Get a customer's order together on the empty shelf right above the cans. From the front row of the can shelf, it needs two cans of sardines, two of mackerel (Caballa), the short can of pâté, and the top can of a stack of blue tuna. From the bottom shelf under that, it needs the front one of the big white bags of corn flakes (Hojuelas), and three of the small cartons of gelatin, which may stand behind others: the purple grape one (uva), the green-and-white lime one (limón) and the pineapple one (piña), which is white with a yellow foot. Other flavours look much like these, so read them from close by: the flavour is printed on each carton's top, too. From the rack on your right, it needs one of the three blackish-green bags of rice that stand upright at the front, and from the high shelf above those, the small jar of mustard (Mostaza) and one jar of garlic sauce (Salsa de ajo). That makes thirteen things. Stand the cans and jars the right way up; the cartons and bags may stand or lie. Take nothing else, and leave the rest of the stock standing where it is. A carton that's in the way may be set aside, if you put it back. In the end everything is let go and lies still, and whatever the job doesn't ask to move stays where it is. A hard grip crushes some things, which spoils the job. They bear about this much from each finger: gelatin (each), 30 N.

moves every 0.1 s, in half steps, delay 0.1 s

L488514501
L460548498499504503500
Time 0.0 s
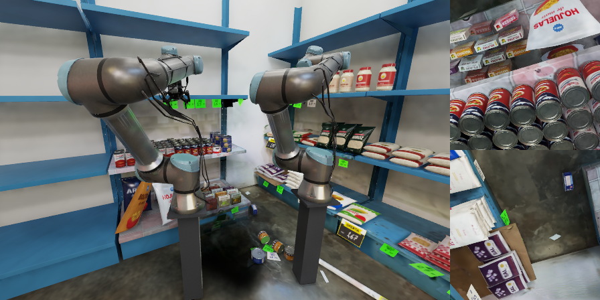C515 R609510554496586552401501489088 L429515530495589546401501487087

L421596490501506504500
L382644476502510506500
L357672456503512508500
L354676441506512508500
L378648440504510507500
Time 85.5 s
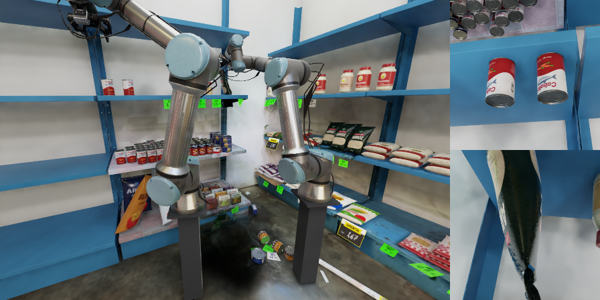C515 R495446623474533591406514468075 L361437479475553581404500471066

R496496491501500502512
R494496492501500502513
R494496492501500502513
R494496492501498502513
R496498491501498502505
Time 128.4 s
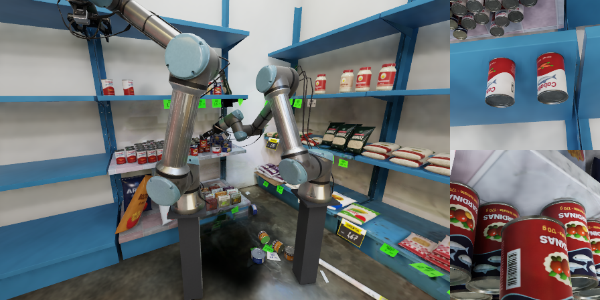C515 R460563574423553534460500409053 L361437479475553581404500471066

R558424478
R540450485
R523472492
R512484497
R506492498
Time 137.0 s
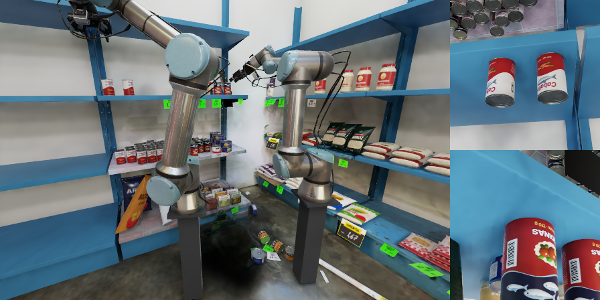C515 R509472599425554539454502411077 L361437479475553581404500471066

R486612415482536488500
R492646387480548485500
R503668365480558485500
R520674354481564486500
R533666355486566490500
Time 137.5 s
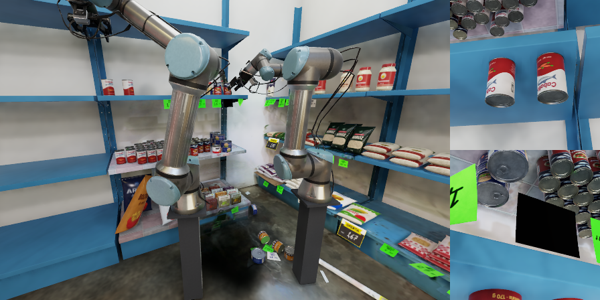C515 R508488587437562547438498421077 L361437479475553581404500471066

R540644369491560494500
R536610396495548496500
R528572431497532499500
R517542457499518498500
R509520477500508500500
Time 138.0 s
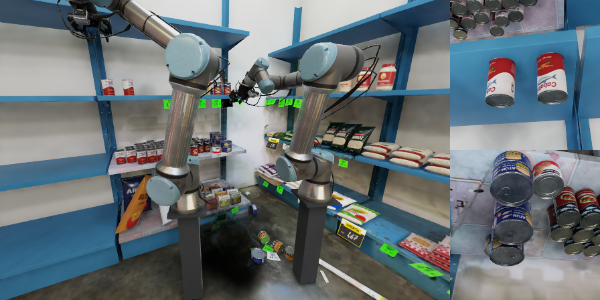C515 R513508569455567559419497442077 L361437479475553581404500471066

R502510489
R499504496
hold
hold
R496508505497504499500
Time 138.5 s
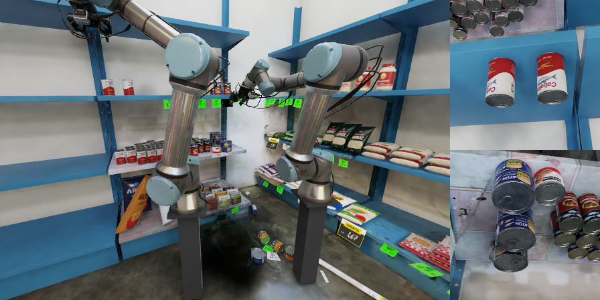C515 R513510567456567560417497444077 L361437479475553581404500471066

R487528523494510499500
R472562548491522497500
R451602574488534496500
R429644591487548495500
R409682598488558493500
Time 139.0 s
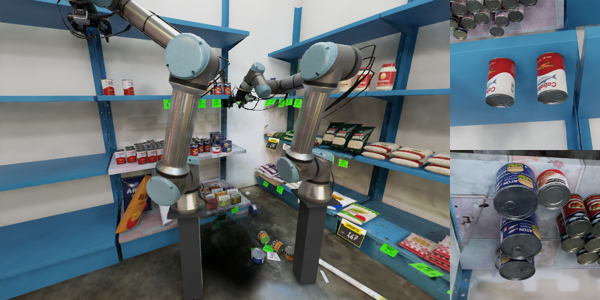C515 R511517572462569561413496451077 L361437479475553581404500471066

R391712593493566493500
R410670568497552495500
R405682552502554496500
R401688533508552497500
R399698518513554498500
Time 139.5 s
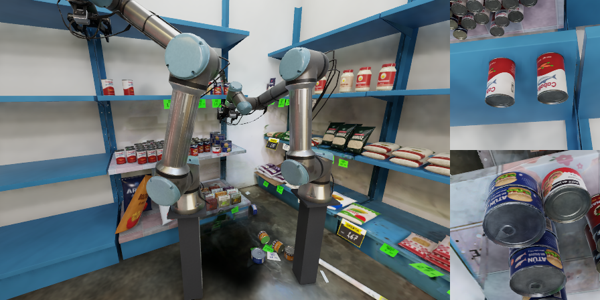C515 R497544584483573567402497478077 L361437479475553581404500471066

R402694501518552498500
R414672490519544499500
R435632486516534499500
R458588487512522499500
R476552492507512500500
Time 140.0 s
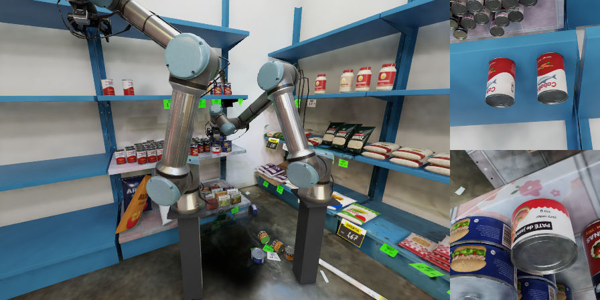C515 R484570585501567574400498503077 L361437479475553581404500471066

R488528496503506501500
R493514500
R497506502
R497504502
hold
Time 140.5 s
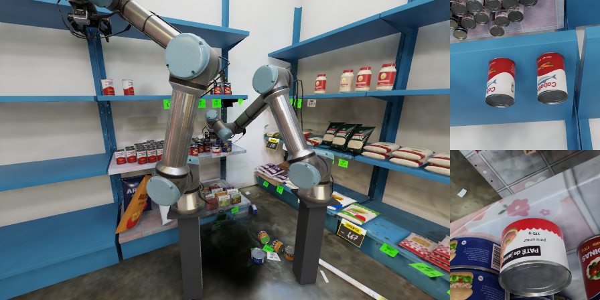C515 R481575584504566575400498507077 L361437479475553581404500471066

hold
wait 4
R500508500502506499500
R497516499503514498500
R497524499506520498500
R496532501508524497500
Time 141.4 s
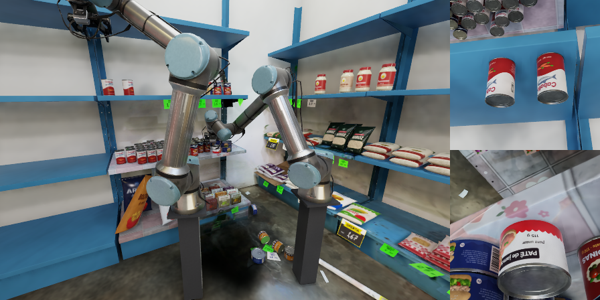C515 R481576584506566575400499509077 L361437479475553581404500471066

R497534502508526497500
R496536505508526497500
R498536508506524498500
R499536513506522498500
R501536516505520497500
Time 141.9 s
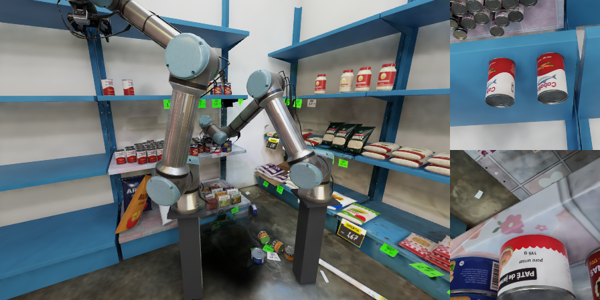C515 R481581585516563576402499521077 L361437479475553581404500471066

R503534519505518497500
R506532523503514498500
R507528524503512498500
R508524526502508499500
R509522528502508499500
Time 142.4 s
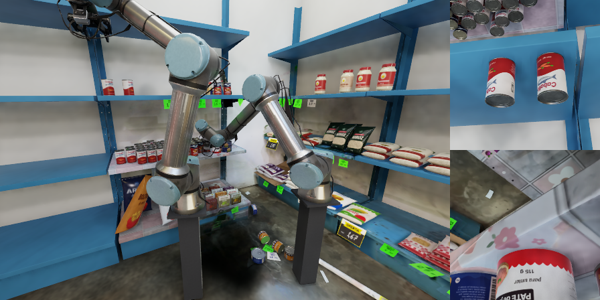C515 R481586587524561576404500530077 L361437479475553581404500471066

R510516525
R507514522
R506508516502502499460
R505506511500500500460
R503502508501500502460
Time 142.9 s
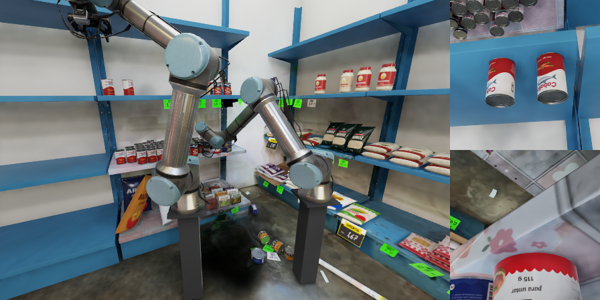C515 R482589591526560575405501532077 L361437479475553581404500471066

R503500505
R501500502501500502467
R501500502500500500470
R503502501500500500470
R503502501500500500470
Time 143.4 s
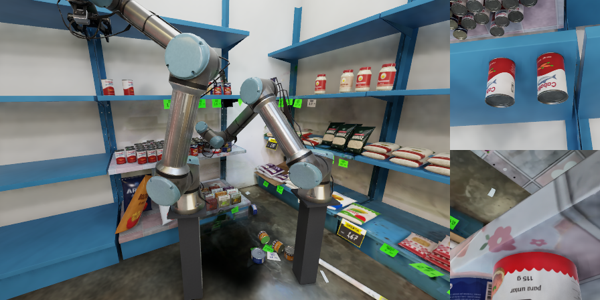C515 R482589591525560576405500532065 L361437479475553581404500471066

R502502499
R500502500
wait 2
R496492493
R494482487
R488464479
R482446469500496500490
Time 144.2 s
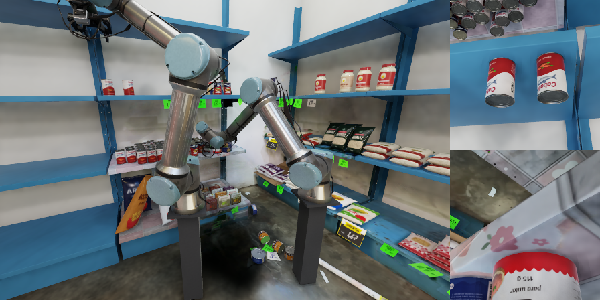C515 R482589591526560575405500532065 L361437479475553581404500471066

R477420462500494500490
R476402458500492500490
R478384452500488500490
R478368450498486501490
R480370453498484501490
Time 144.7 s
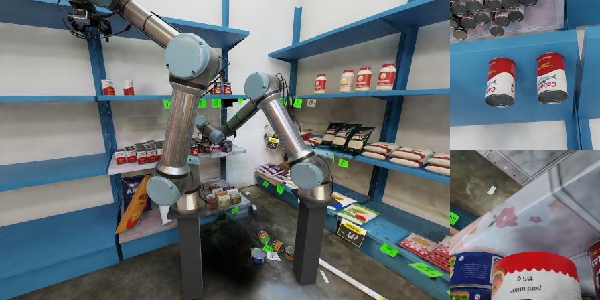C515 R480578586524561576404501529065 L361437479475553581404500471066

R485378457498486501490
R490410468498488501490
R493438478499492503490
R497462488
R497478492
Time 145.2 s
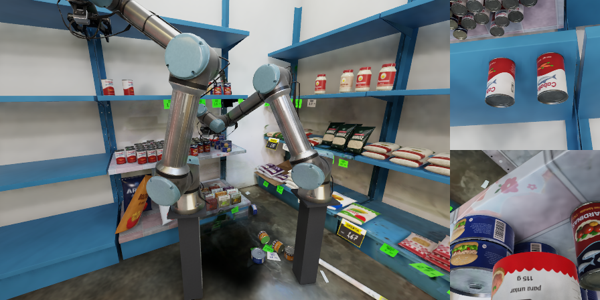C515 R478563580518562577403501523065 L361437479475553581404500471066

R497486495
R498490497
R498492497
R499496498
hold
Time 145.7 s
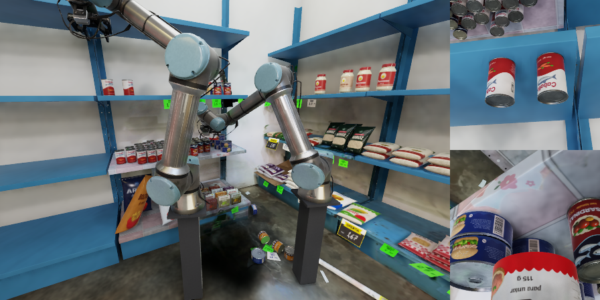C515 R477561579517562577402500522065 L361437479475553581404500471066

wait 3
R518482498499498498490
R535464495499494498490
R567430491499488498490
R591402489499484498490
R608382488499480498490
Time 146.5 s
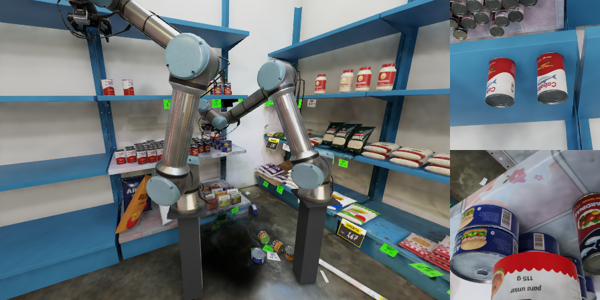C515 R481557579515562577402500519065 L361437479475553581404500471066

R618368486500476500490
R593396488500482500490
R594392490500480500490
R598386492500480500490
R606372496500476500490
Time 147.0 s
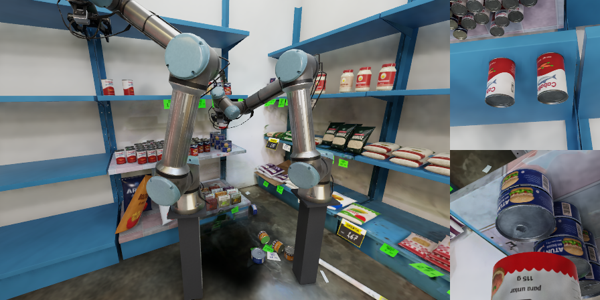C515 R496540577507562578400501509065 L361437479475553581404500471066

R614360498500474500490
R588392498499480498490
R588388501501480497490
R588382506501478497490
R591370513502476499490
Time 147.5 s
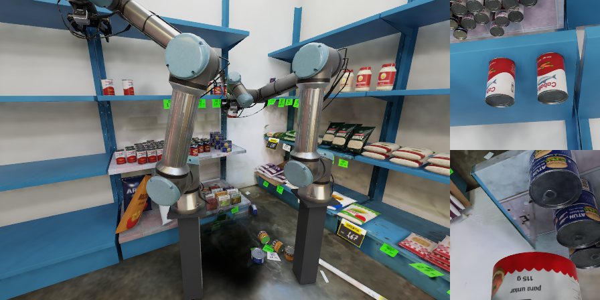C515 R511521576498562578400501497065 L361437479475553581404500471066

R592358522500474500490
R583350533501474502490
R573350545501474502490
R559356555504474502490
R548362564504476502490
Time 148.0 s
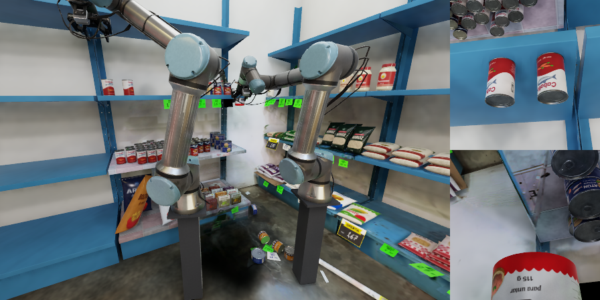C515 R523501580488562577401501484065 L361437479475553581404500471066

R536376572504476502490
R526388579504476502490
R518412573503478501490
R511434567501480502490
R505452557501484502490
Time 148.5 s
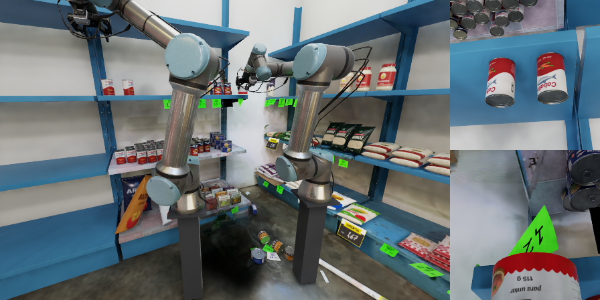C515 R528483591478561576404500472065 L361437479475553581404500471066

R500466550500486500490
R498476547500488500490
R496484544500490500490
R493490543500490500490
R490494543500490500490
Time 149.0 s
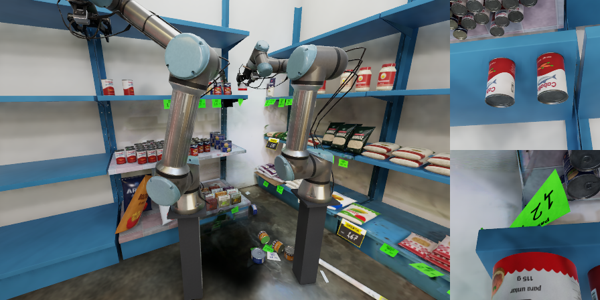C515 R528477599472560575407500464065 L361437479475553581404500471066

R489500544500490500490
R487504542500490500490
R487508542500490500490
R486510541500490500490
R486510541500492500490
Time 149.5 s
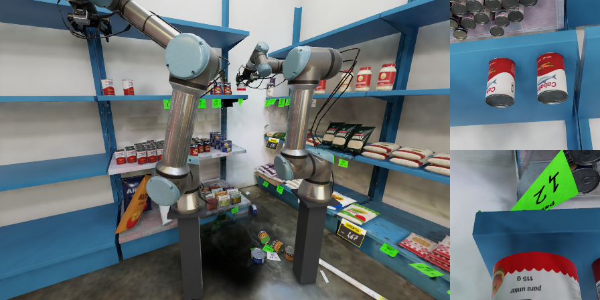C515 R526478604468560573408500460065 L361437479475553581404500471066

R484512540500492500490
R484514540500492500490
R485514539500492500490
R485516539500492500490
R487518538500492500490
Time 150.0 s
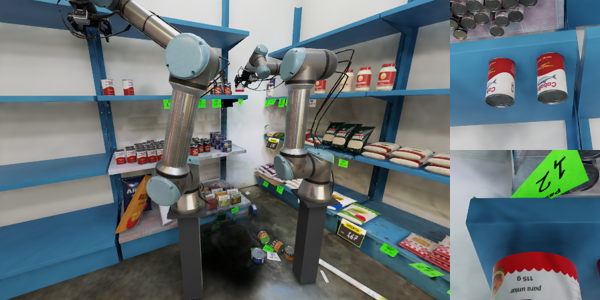C515 R524480609465560572410500456065 L361437479475553581404500471066

R487522538500492500490
R487524535500492500490
R490526531500494500490
R490526528
R493526522
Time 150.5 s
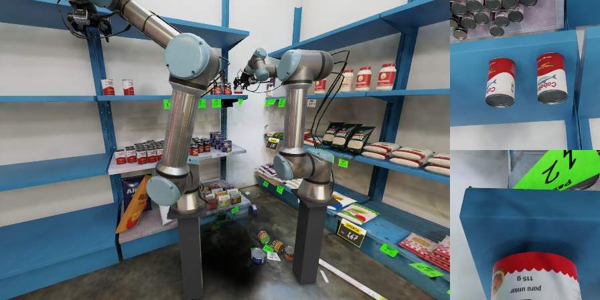C515 R522483614462560570412500452065 L361437479475553581404500471066

R495524518
R498520511500498500514
R498516508500498500512
R499510506500498500512
R501506504498500501512
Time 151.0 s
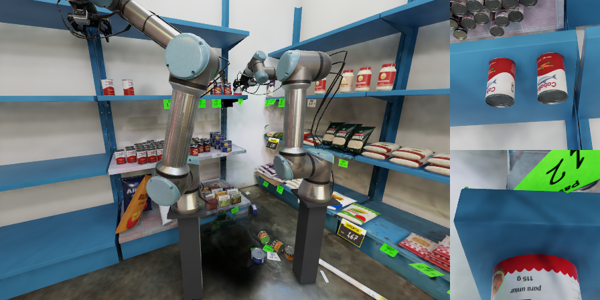C515 R521486616461560570413500451065 L361437479475553581404500471066

R502504503498500501511
R502506503
R501504502
hold
hold
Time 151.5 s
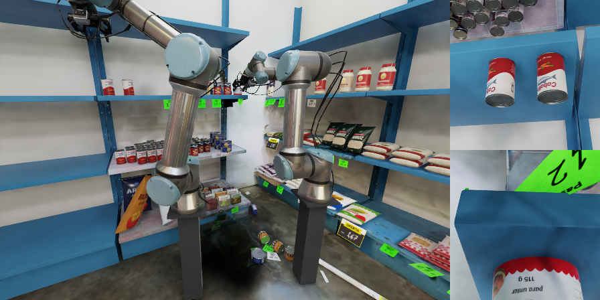C515 R521486617461560569413500451076 L361437479475553581404500471066

hold
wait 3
R511480481504500499500
R521464459
R535436426512502497500
R547416398519504497500
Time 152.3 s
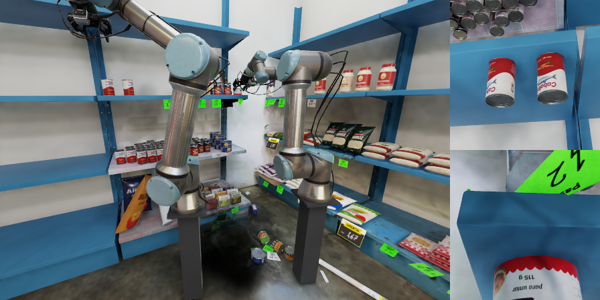C515 R522485615461560570413500451076 L361437479475553581404500471066

R551402379525504495500
R553392368532506493500
R548402378532506493466
R541412393530504494466
R528440423521502495466
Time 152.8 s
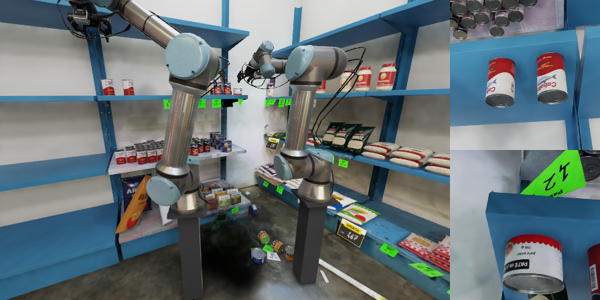C515 R530469597465550579412510454076 L361437479475553581404500471066

R517462450515502497490
R510480472508500497476
R504490485504500499491
R502496492
R499498496
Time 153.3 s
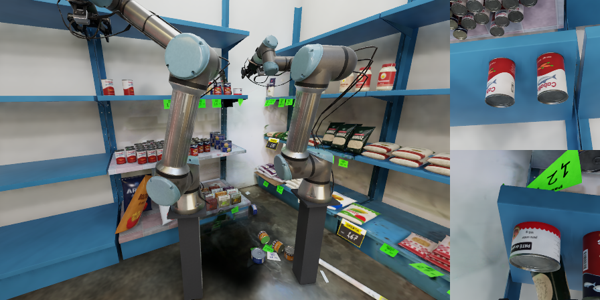C515 R532464591466546582411513455042 L361437479475553581404500471066

hold
hold
hold
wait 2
R478558500490494492500
R429710488464478471500
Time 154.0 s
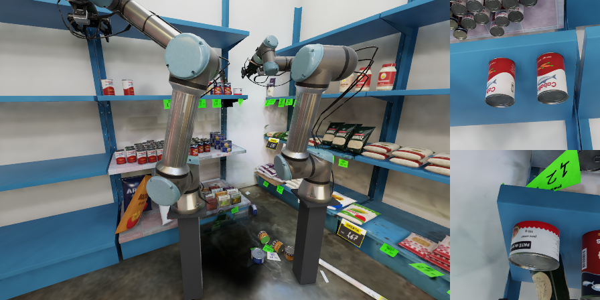C515 R532464590466546582412514455043 L361437479475553581404500471066

R430708489465480470500
R382884440436458444500
R405818441446464452500
R425750447458470463500
R412864369439452442500
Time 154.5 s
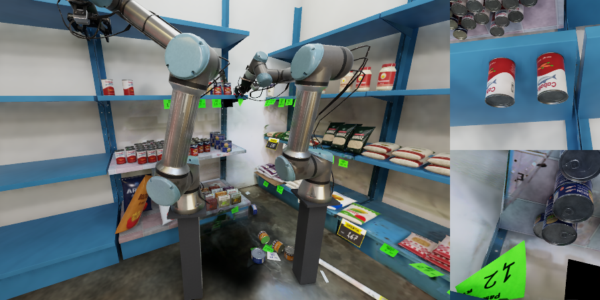C515 R520501586466568565422518440043 L361437479475553581404500471066

R436790387452460453500
R451736403460468462500
R457824322443448444500
R471754353455458455500
R481702378464466464500
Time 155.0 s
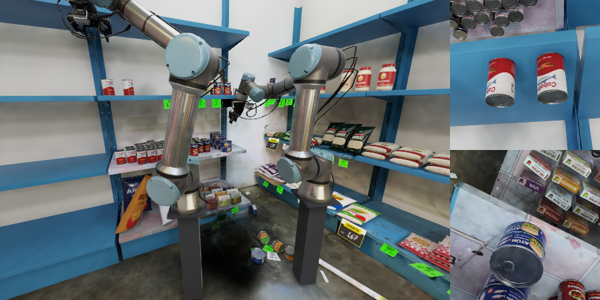C515 R510543570473588539440517422043 L361437479475553581404500471066

R496742326454454454500
R504682362465464463500
R511682352463462462500
R512628393474472472500
R511584427482482481500
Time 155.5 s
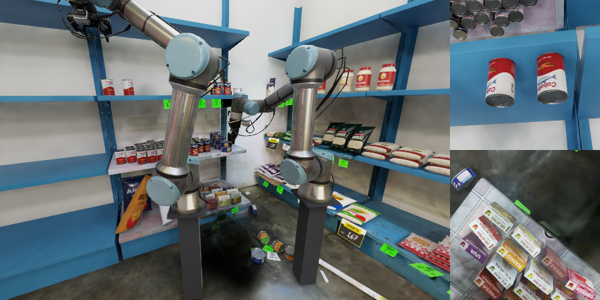C515 R508575548487598516461510409043 L361437479475553581404500471066

R508548458491490490500
R505524479494496494500
R503512491
R502508496
R502504499
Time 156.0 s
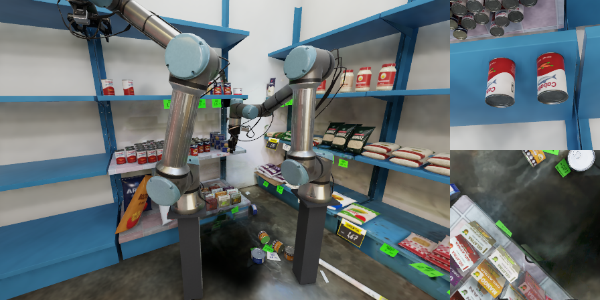C515 R509583541493599509467506406043 L361437479475553581404500471066

hold
hold
hold
R494506506501498502500
R482528520496492505500
R463562542492482510500
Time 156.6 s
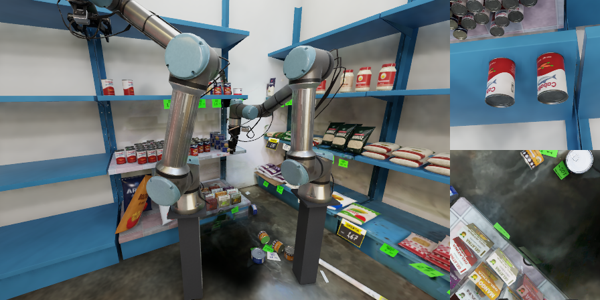C515 R509584541493599508467506406043 L361437479475553581404500471066

R443604565488472518500
R427648588486460526500
R418690604485452534500
R416726612485444542500
R438684587487456535500
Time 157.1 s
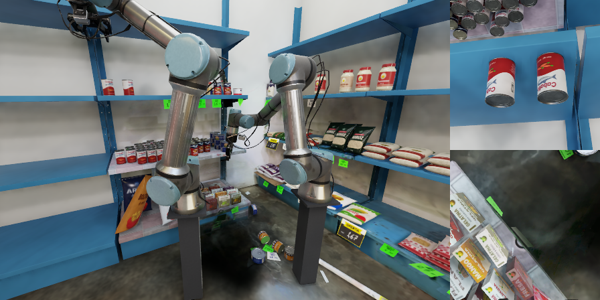C515 R499605552481598498485495401043 L361437479475553581404500471066

R444702586491454540500
R453716577494452545500
R460738573499450552500
R472690555500460543500
R481690544503462544500
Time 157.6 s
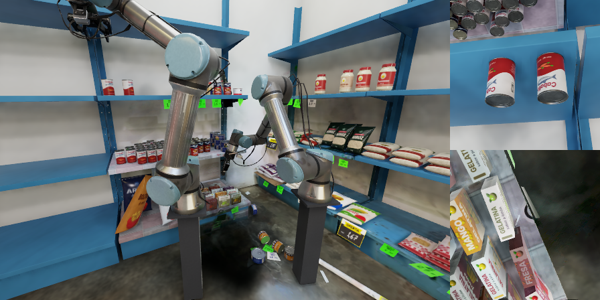C515 R492634563463592488510490401043 L361437479475553581404500471066

R490682531507464543500
R496676522510468544500
R500658514511472541500
R503622508510478532500
R503580505507486522500
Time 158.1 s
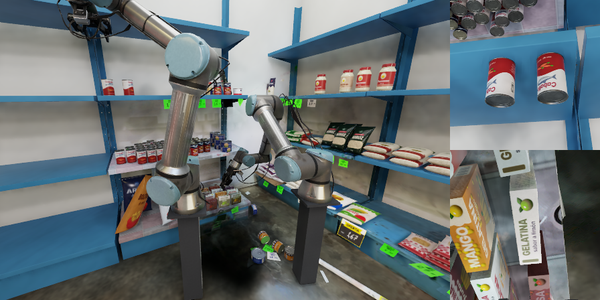C515 R490661568447583482529498404043 L361437479475553581404500471066

R502546503505492514500
R501522502503496508500
R499510503
R499504503
hold
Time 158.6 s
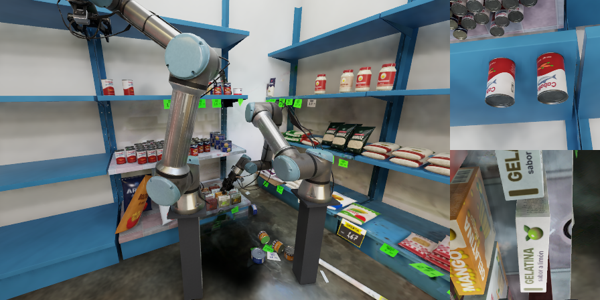C515 R491669568441579481534502406043 L361437479475553581404500471066

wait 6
R506508501
R509516503499498498500
R512524504
R515530504496498498500
R512526504
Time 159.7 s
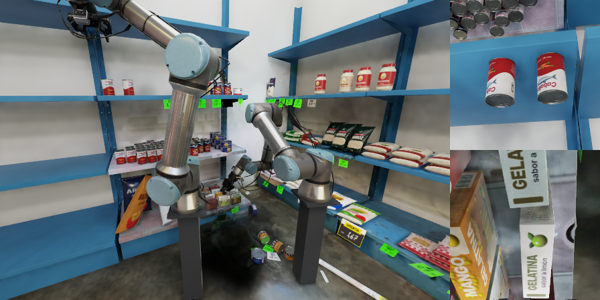C515 R491670568441579481534502406043 L361437479475553581404500471066

R511528502
R510528501
R508526502499498498500
R507526500
R506524501
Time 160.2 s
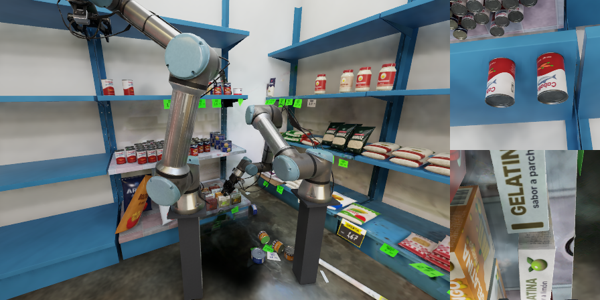C515 R493674569442579479535501406043 L361437479475553581404500471066

R504524499
R504520499
R503520501
R502518499
R502518499498498501500
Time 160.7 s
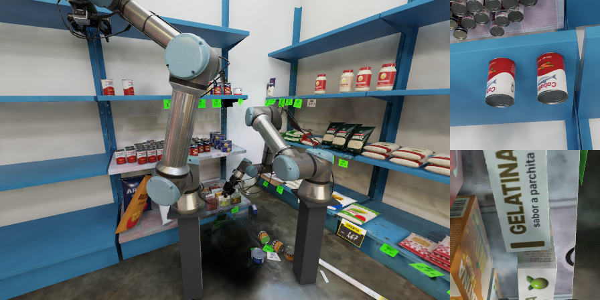C515 R493677569442579479535501406043 L361437479475553581404500471066

R502516499
R502516499
R501514497
R499512498
R499510498
